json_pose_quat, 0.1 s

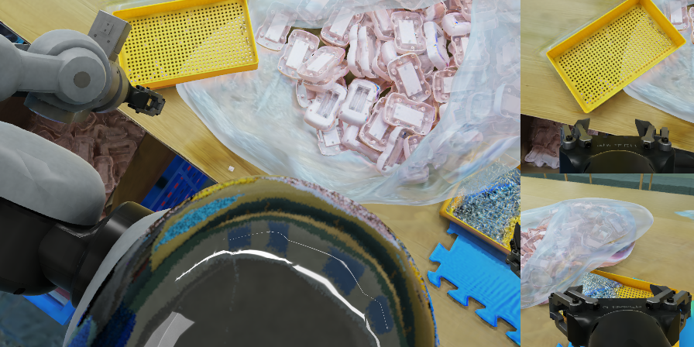R 296 -343 153, 78 20 -59, 24 -97 -1, 102. L 224 325 83, 24 1 -97, 1 -100 -1, 72. Camera 40 13 1030, 16 8 -98, 44 -90 0
{"right": {"position": [0.296, -0.343, 0.153], "rotation": [0.058, -0.885, -0.106, -0.449], "gripper": 0.102}, "left": {"position": [0.224, 0.325, 0.083], "rotation": [0.003, -0.993, -0.003, -0.120], "gripper": 0.072}}

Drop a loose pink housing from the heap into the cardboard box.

{"left": {"position": [0.245, 0.292, 0.086], "rotation": [-0.003, -0.992, 0.005, -0.128], "gripper": 0.073}}
